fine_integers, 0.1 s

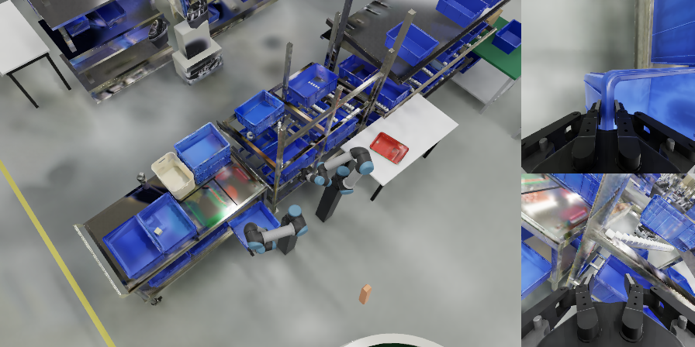R 240 41 789, 79 8 -60, 41 -80 44, 47. L 126 687 201, 48 -1 -88, 88 -5 48, 17. Camera -705 1328 3835, 34 -30 -89, -65 -76 1
23962,4145,78922,24852,8755,12724,4696,12624,68719,20113,19949,18867,5018,1721

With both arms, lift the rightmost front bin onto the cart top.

23954,4415,78778,24883,8783,12693,4687,12624,68722,20114,19940,18872,5000,20
